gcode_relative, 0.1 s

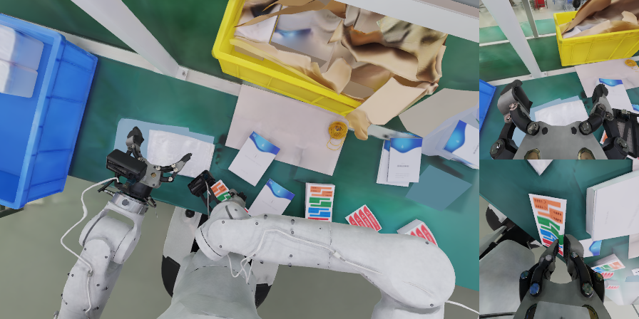R 216 41 66, 1 -1 -100, 84 -54 1, 8. L 349 237 207, 94 -16 -29, -17 -98 -1, 120. Camera 408 65 782, -10 -1 -100, 28 -96 -1

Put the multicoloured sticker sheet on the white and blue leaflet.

T1 G91 G1 X-5.9 Y-3.3 Z11.2 A-0.1 B0.0 C-0.7 S5.2
